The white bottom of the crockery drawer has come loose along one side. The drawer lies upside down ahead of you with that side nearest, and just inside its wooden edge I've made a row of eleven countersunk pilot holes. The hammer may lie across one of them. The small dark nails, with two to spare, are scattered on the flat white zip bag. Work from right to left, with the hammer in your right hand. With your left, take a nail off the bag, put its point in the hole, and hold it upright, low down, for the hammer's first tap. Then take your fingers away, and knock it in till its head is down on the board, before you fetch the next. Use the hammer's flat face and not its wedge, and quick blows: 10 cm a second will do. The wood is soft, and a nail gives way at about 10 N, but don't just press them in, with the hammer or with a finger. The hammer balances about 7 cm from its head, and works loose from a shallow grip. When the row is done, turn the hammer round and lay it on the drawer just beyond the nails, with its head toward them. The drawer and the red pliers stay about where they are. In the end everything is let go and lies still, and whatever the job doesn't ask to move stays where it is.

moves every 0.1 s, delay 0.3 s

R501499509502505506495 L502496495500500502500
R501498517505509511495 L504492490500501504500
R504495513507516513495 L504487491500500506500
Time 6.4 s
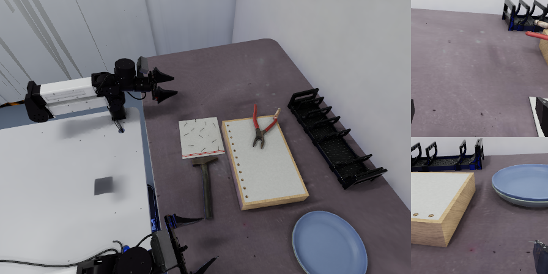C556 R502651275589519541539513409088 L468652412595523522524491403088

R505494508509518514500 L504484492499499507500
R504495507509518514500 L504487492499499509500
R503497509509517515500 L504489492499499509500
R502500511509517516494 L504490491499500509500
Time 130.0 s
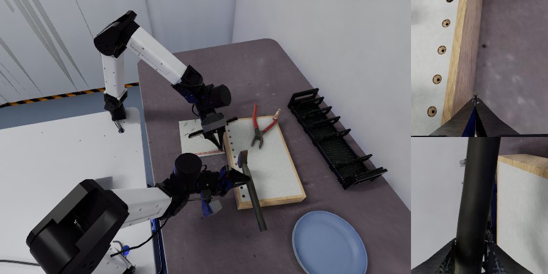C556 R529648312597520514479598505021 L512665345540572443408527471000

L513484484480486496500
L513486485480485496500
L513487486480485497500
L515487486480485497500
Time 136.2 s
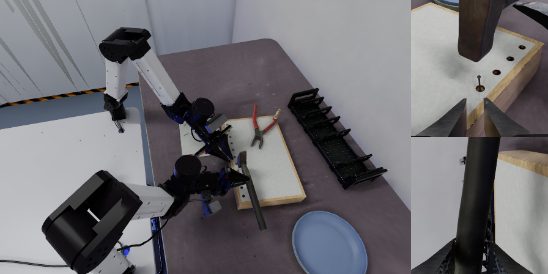C556 R529653313597518514481598506021 L518663335567537436431500428012

R503474501496499502490
R501495501
R497525499
R493541497
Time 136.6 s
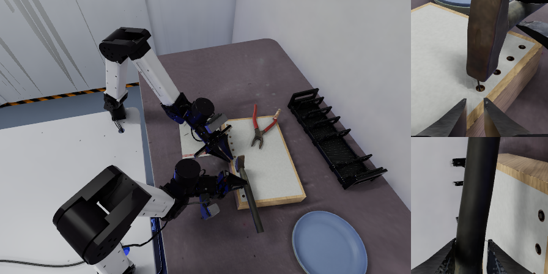C556 R528654313597519514480598506021 L518663335567537436431500428012

R498507499
R501483501497499502490
R503473502496499503490
R501496501
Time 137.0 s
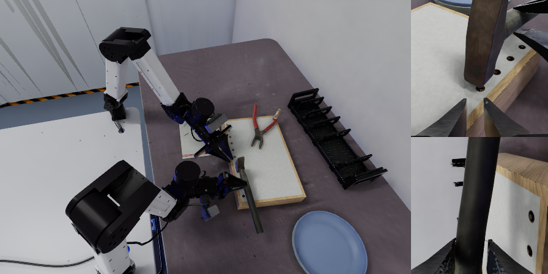C556 R528658313598517514482598508021 L518663335567537436431500428012

R496526498
R493542496
R498507500
R501483501
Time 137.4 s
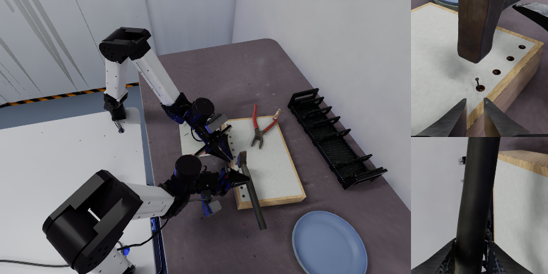C556 R528656313597520514479598504021 L518663335567537436431500428012

R503472502497499502490
R501495501
R497525499
R493542497497500502490
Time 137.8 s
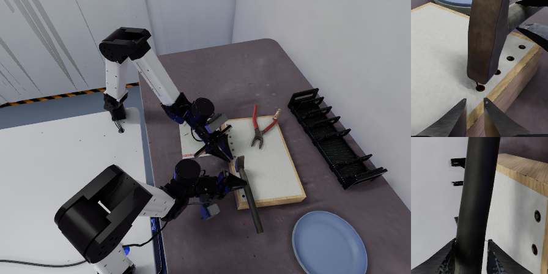C556 R529652313597519514480598506021 L518663335567537436431500428012

R498507499
R501482501
R504472502497499502490
R502495501
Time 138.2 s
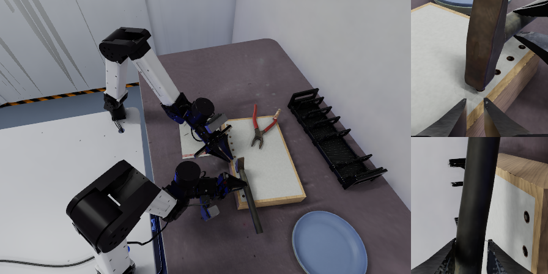C556 R528658313597518514481598507021 L518663335567537436431500428012

R496526498
R493542497497500501490
R498507500
R501482502497499501490
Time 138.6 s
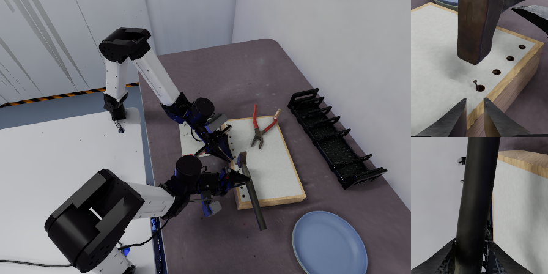C556 R529657313597520514479598505021 L518663335567537436431500428012

R503472502496499502490
R501495501
R496526498
R493542496498499502490
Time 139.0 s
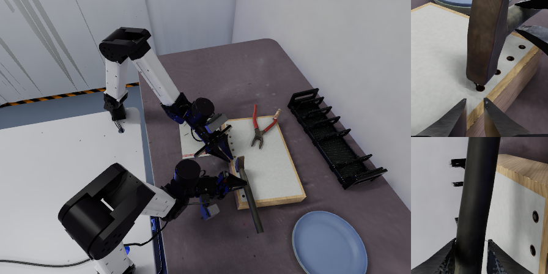C556 R528655313597519514480598506021 L518663335567537436431500428012

R498507499
R501482502497499502490
R504472502496499502490
R501495500
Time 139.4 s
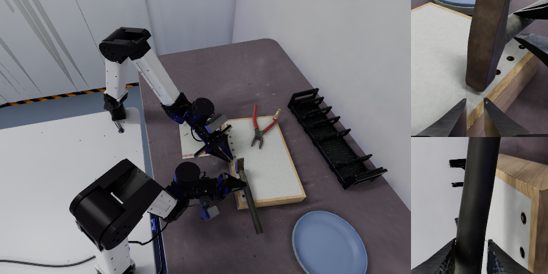C556 R528659313597518514481598508021 L518663335567537436431500428012

R496526498
R493542497498500502490
R498507499
R502483501
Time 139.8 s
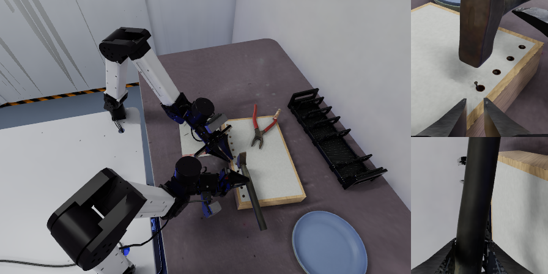C556 R528657313597520514480598505021 L518663335567537436431500428012

R504472502497499502490
R501495501
R496525498
R493542496497500502490
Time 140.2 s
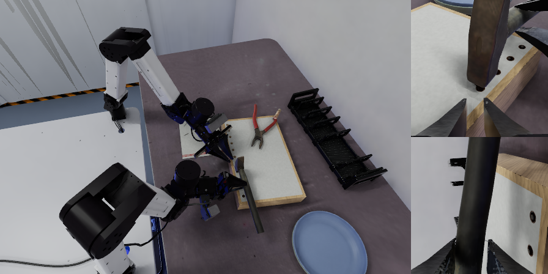C556 R529655313597519514480598506021 L518663335567537436431500428012

R498508499
R501482502
R503472502496499502490
R501495501
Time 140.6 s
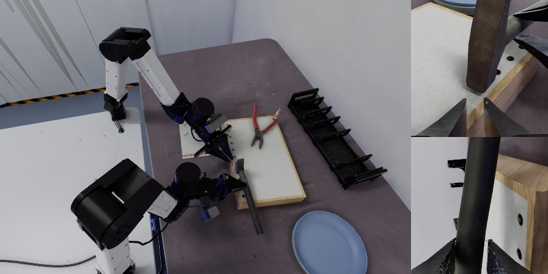C556 R528660312597518513481598508021 L518663335567537436431500428012

R497526498
R494539497498500502490
R495522498
R498504500
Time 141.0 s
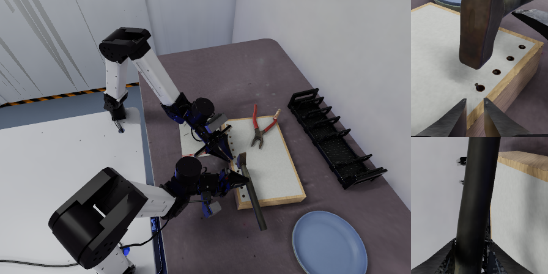C556 R529658313597520514479598505021 L518663335567537436431500428012

R499496500496498503490
R500492500496499503490
R502490501
R502491501
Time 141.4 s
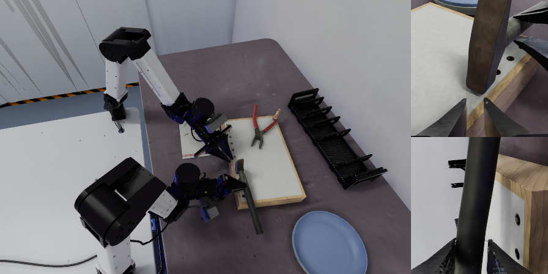C556 R528660312597519514480598507021 L518663335567537436431500428012

R502492500
R502492500
R502492500
R502492501
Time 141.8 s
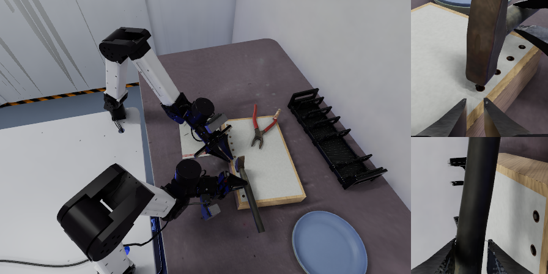C556 R529656313597520514479598505021 L518663335567537436431500428012

R501493501
R501495501
R501498500
hold
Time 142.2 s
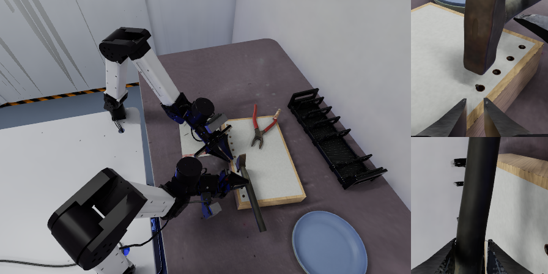C556 R529653313597520514479598505021 L518663335567537436431500428012

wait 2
R498513500
R496528499
R493538497
R497507498
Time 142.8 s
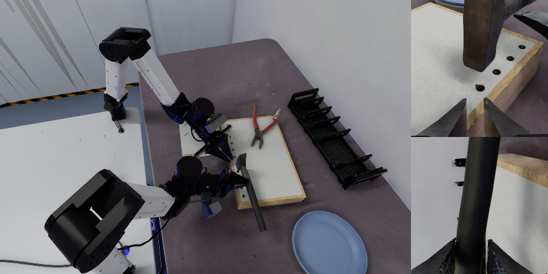C556 R529654313597520514479598505021 L518663335567537436431500428012

R501483500
R503472501496499501490
R501496500
R496526498
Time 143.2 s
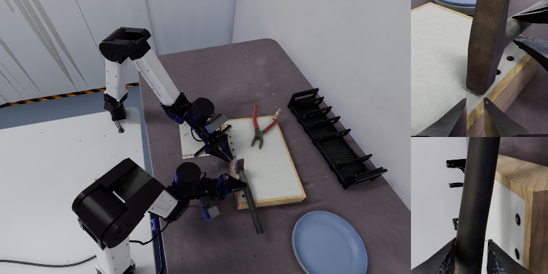C556 R528659313597519513480598507021 L518663335567537436431500428012

R493540497498500502490
R495523498
R497505500
R498497500496498503490
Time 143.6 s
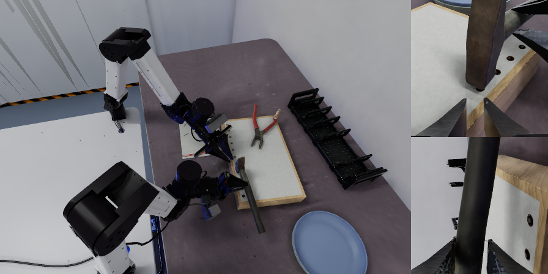C556 R529659313597519513480598505021 L518663335567537436431500428012

R499493500496498503490
R500490501
R501491501
R501493500
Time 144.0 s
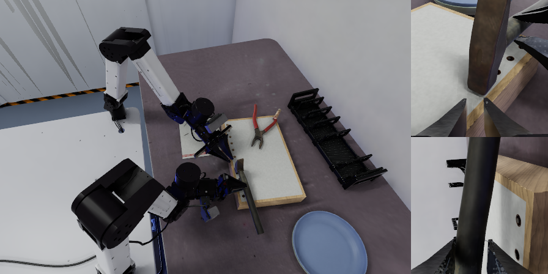C556 R528659313597519514480598505022 L518663335567537436431500428012

R501494500
R502493500
R502493501
R501494501
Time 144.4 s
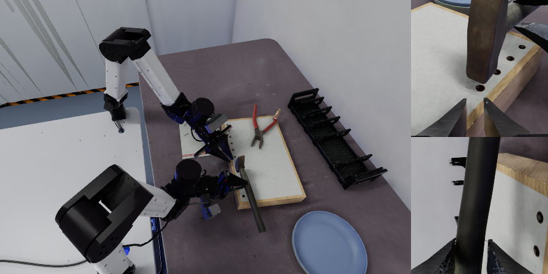C556 R529655313597520514479598505022 L518663335567537436431500428012

R500497501
hold
hold
hold
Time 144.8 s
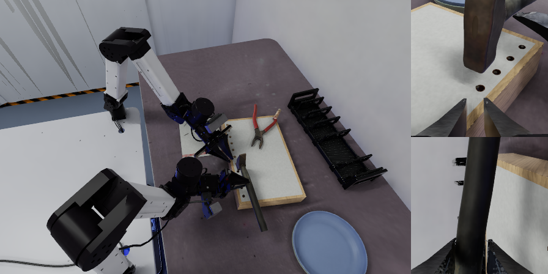C556 R529653313597520514479598505021 L518663335567537436431500428012

hold
R503500502
R506502503
R500517501
R493530497
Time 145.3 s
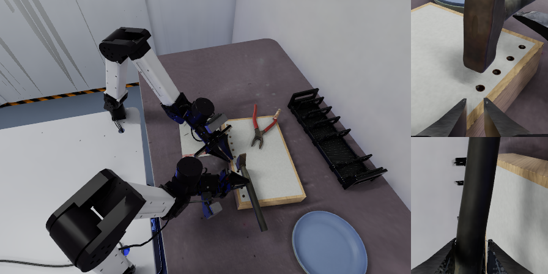C556 R529653313597520514479598505021 L518663335567537436431500428012

R488536494
R499500497
R508472502
R503491500497500502490
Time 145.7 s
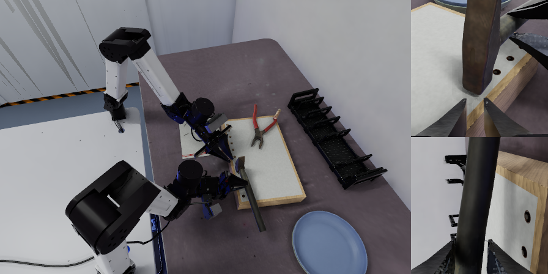C556 R529660313597518514481598507022 L518663335567537436431500428012

R494521497
R487544493497500503490
R498504497
R508471502
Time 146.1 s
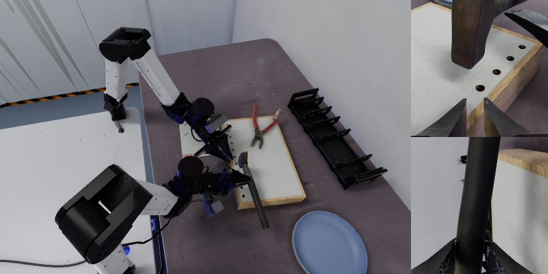C556 R529658314597519515480598505022 L518663335567537436431500428012

R503490500
R494520496
R488542493496500503490
R491525495
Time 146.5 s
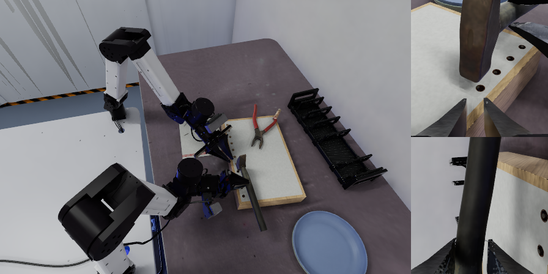C556 R531653314598517514482598508022 L518663335567537436431500428012

R502492500
R510471503497499502490
R509475502
R503493500
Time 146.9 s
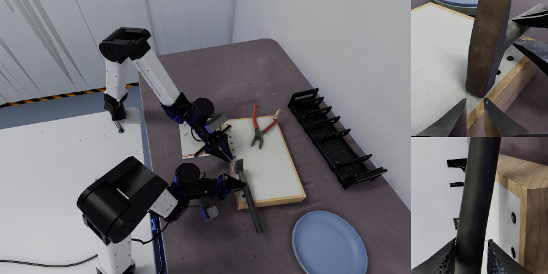C556 R528661313597518513481598507022 L518663335567537436431500428012

R499509499497499503490
R499506499
R499504499
R500503498
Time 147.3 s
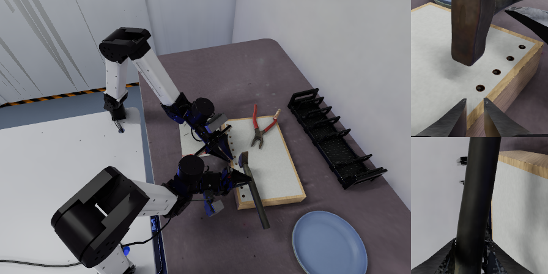C556 R531653314597519514480598506022 L518663335567537436431500428012

R500502498
hold
hold
hold
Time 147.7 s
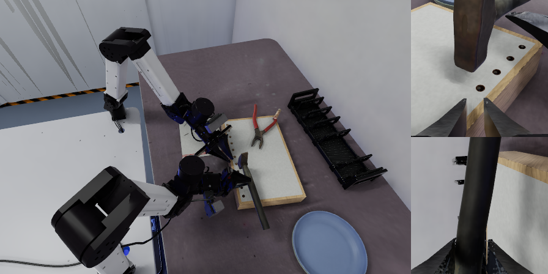C556 R531654314597520514479598505022 L518663335567537436431500428012

R495515498
R490528496
R488535495
R500496500
R509469504
R504488502497500501490
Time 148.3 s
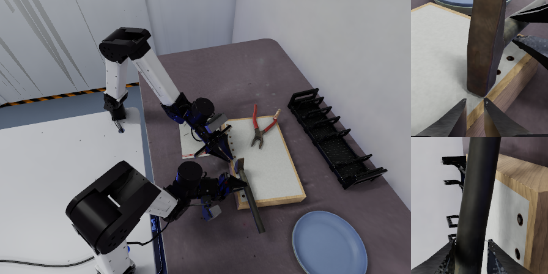C556 R529660313597520515479598505022 L518663335567537436431500428012

R495518498
R488539494496500502490
R492522495
R502491501
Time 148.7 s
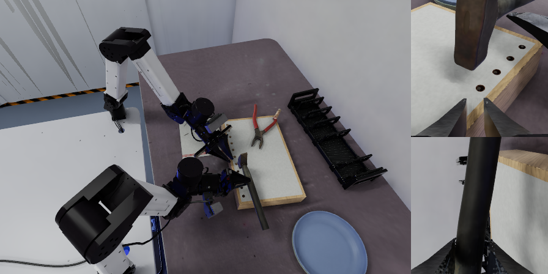C556 R529659313597520515479598506022 L518663335567537436431500428012

R510469505496499502490
R509473504497499502490
R504490502
R500506500496500502490
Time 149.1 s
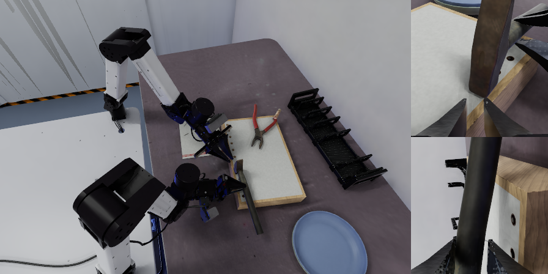C556 R529657313597519514480598506022 L518663335567537436431500428012

R500504500
hold
hold
hold
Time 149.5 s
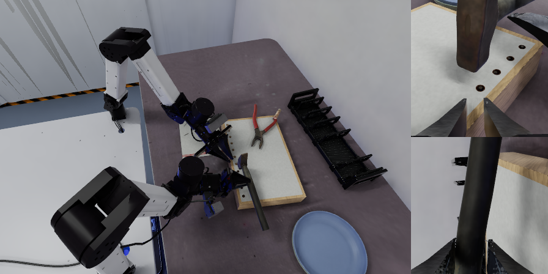C556 R530654313597520514479598505022 L518663335567537436431500428012

R504491502494498498490
R507482503488496496490
R510482504483494494490
R510486505481493493490
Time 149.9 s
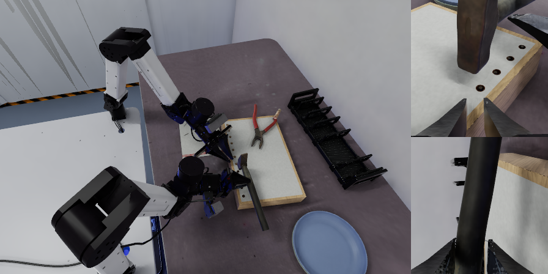C556 R530654313597520514479598503022 L518663335567537436431500428012

R511491506479492493490
R513490507480492492490
R514489508480493492490
R515489508480493491490
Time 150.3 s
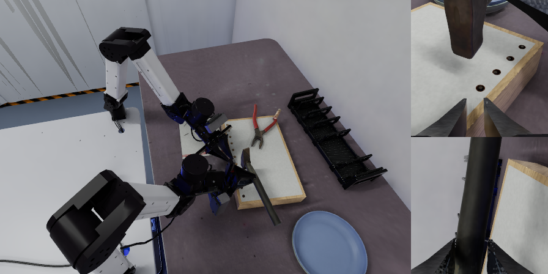C556 R534648314597516517488597478022 L518663335567537436431500428012

R516489509480493490490
R516490509481493490490
R516490510481494490490
R516490509481494489490
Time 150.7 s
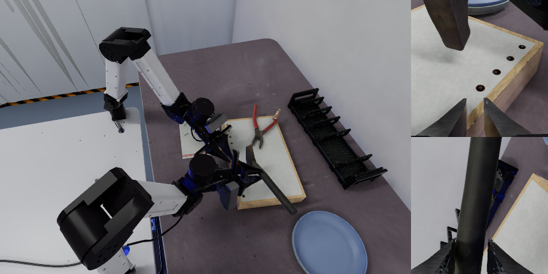C556 R539646316597513520498590456022 L518663335567537436431500428012

R516490509481494489490
R516490509481495489490
R516491510481495488490
R515492510481495488490
